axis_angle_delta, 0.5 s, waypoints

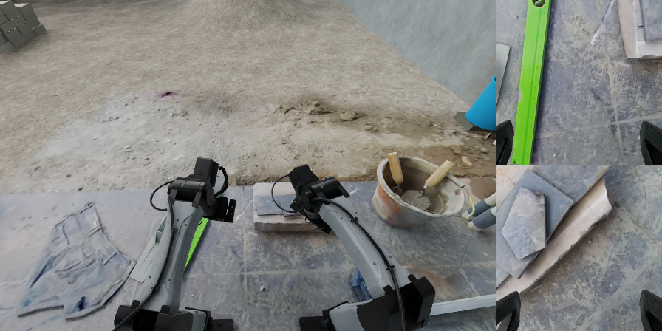R 291 -171 222, 29 -28 -92, -70 -72 0, 91. L 295 155 254, 32 -5 -95, -17 -98 0, 98. Camera -46 44 868, 66 0 -75, -2 -100 -2

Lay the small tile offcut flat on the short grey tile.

done
